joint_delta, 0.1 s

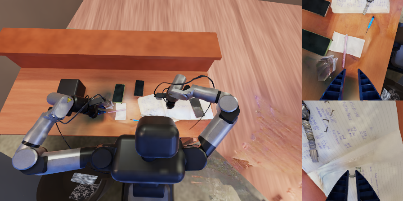R joints -110 -66 93 -108 73 -73 76, 358 -137 62, 3 6 -100, 98 -20 1, 12. L joints 71 96 86 -119 -47 -74 -33, 274 296 159, 15 -47 -87, -95 -31 1, 23. Camera -33 -3 1025, 40 -1 -91, 2 -100 1

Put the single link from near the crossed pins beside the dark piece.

R536413508491502513404488 L500500500500500500500501
